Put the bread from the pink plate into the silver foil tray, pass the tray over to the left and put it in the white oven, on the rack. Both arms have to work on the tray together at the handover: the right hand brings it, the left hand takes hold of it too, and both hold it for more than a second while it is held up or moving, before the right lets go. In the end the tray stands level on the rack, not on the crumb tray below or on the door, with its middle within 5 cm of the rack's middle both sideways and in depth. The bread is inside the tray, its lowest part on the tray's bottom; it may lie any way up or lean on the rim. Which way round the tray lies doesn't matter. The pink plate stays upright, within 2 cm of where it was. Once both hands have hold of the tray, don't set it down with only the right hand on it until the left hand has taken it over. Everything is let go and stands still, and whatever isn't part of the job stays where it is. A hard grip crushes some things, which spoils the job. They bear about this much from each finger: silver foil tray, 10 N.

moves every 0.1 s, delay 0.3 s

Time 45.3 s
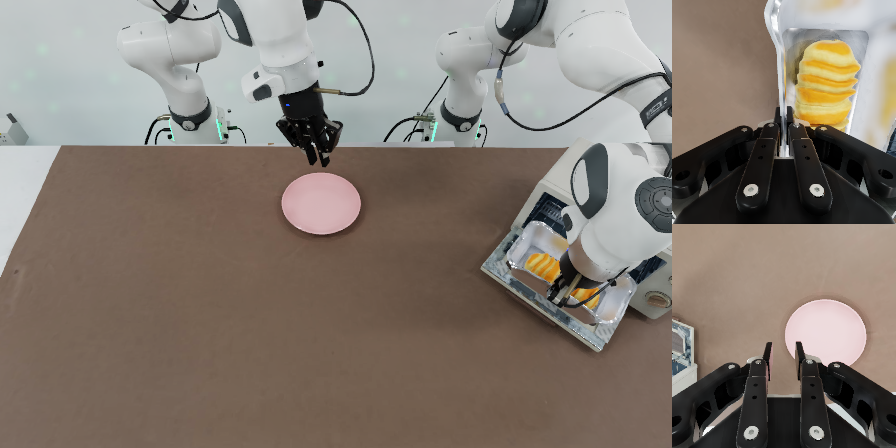C554 R500658402524596487415527546026e411582505 L616690350510598517565481573006e613610458

L504500504499502496500
L504500504499502496500
L503499504
L503499503
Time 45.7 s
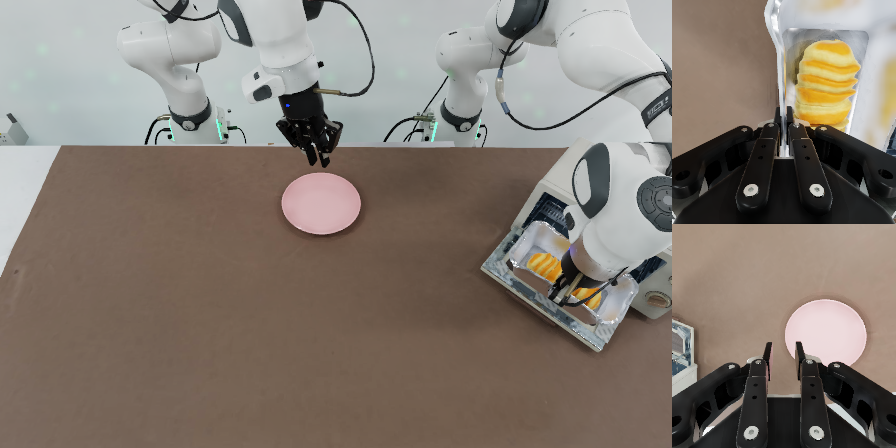C554 R500658402524596487415527546026e411582505 L617690350511598516566480573006e613609459

L502499502
hold
hold
hold
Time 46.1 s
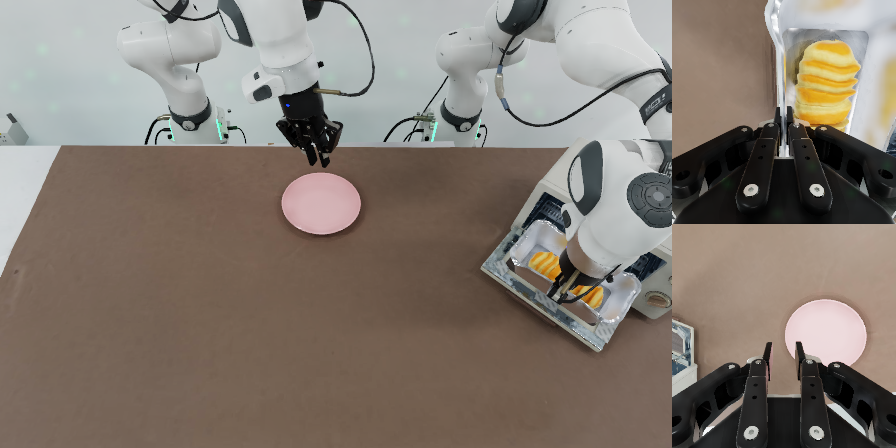C554 R500658402524596487415527546026e411582505 L618690351514598516567479571006e613608460

L499501498
L499501498
L499501498
L499501498
L500501498
L500501498
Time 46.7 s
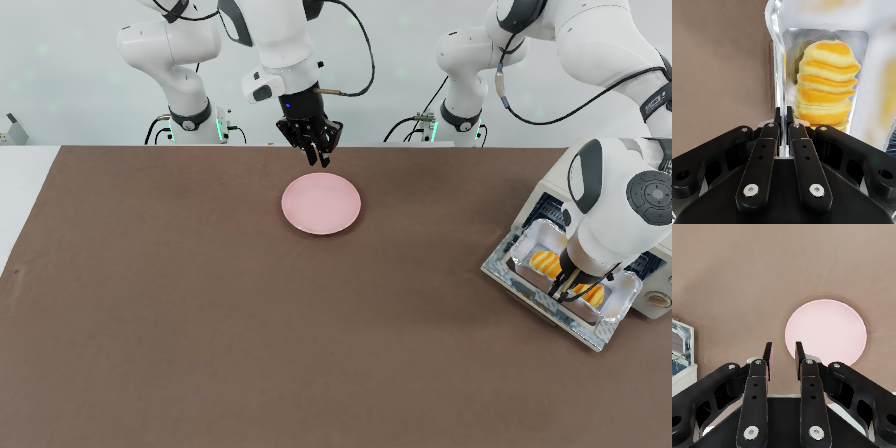C554 R500658402524596487415527546026e411582505 L618690351514598515567479572006e613607460

L503501502500499501500
L505500505
L512500514499499503500
L517500522499498504500
L521498531499498504500
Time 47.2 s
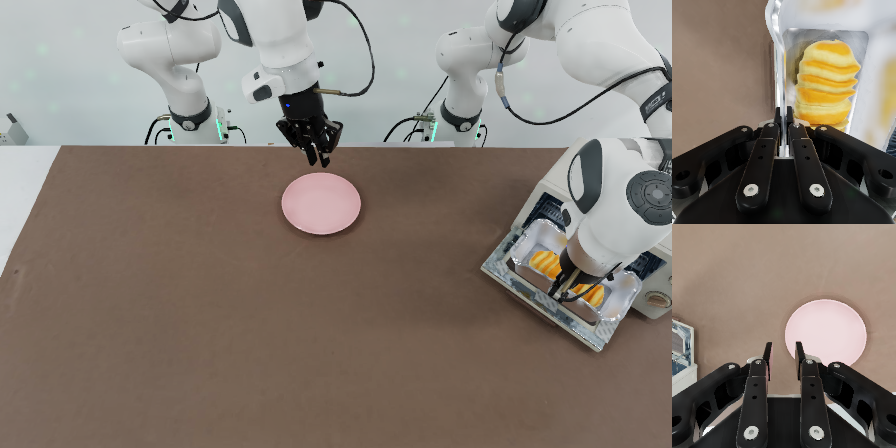C554 R500658402524596487415527546026e411582505 L618690351514598515566479572006e613607461

L522496537499499504500
L522496540500500504500
L521496541500501504500
L519497539500502504500
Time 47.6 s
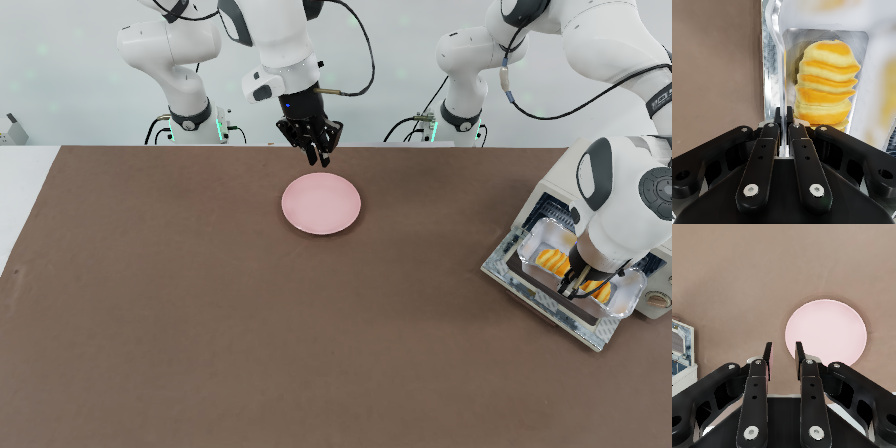C554 R500658402524596487415527546026e411582505 L625691356513598515564480575006e615604465

L517498534500502503500
L514499529500502503500
L510499525500502503500
L508500521500502504500
